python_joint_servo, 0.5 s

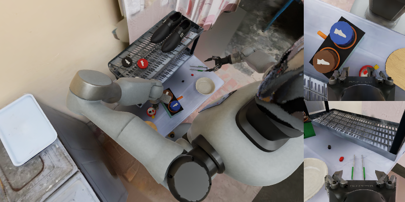R joints -69 42 24 42 23 28 -66, 359 -488 50, 55 60 -58, 74 -68 0, 86. L joints 154 73 -70 -105 -17 16 31, 307 24 127, -6 -15 -99, -47 88 -11, 47. Camera 88 256 1091, 27 -21 -94, -62 -79 0
right.servo_j([-1.210, 0.728, 0.419, 0.731, 0.405, 0.483, -1.146])
right.gripper.move(0.086)
left.servo_j([2.685, 1.272, -1.216, -1.836, -0.295, 0.273, 0.536])
left.gripper.move(0.047)

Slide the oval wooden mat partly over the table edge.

left.servo_j([2.733, 1.163, -1.042, -1.823, 0.206, 0.167, 0.510])
left.gripper.move(0.046)
